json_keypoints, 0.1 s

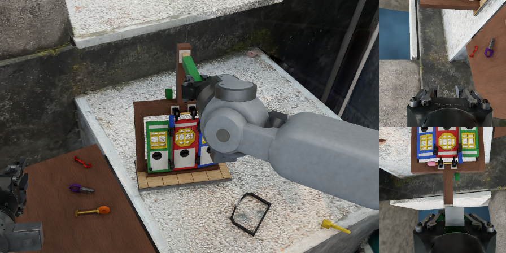R 674 -87 358, 90 12 -41, -12 99 1, 20. L 578 270 185, 94 0 -34, -34 0 -94, 36. Camera 2 3 869, 71 -10 -69, -7 -100 7
{"right": {"points": [565.6, -100.7, 408.1, 676.4, -106.7, 358.2, 671.5, -67.0, 358.6]}, "left": {"points": [465.4, 270.6, 225.5, 569.0, 270.5, 158.8, 587.8, 270.4, 211.4]}}

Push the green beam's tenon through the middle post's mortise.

{"right": {"points": [563.1, -101.3, 407.0, 672.8, -97.5, 357.5, 670.4, -77.7, 357.7]}, "left": {"points": [465.5, 270.7, 225.5, 569.2, 270.7, 159.0, 588.0, 270.6, 211.7]}}
